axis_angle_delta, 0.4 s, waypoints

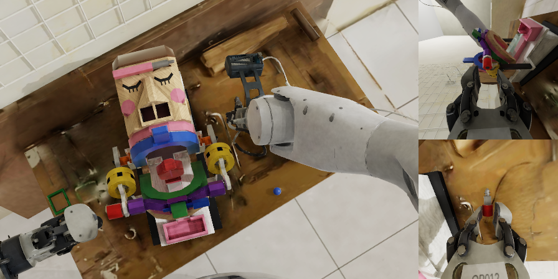R 493 -150 17, 38 12 -92, -9 -98 -17, 23. L 320 152 223, 17 -98 -3, -4 3 -100, 36. Camera 175 1 1114, 25 -6 -97, -25 -97 0

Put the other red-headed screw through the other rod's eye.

right position: -1.3 -0.3 3.4; rotation: -0.11 -0.43 0.90 0.3; gripper: 0.9
left position: -0.8 -0.1 -0.3; rotation: -0.21 0.95 0.23 8.2; gripper: 0.0
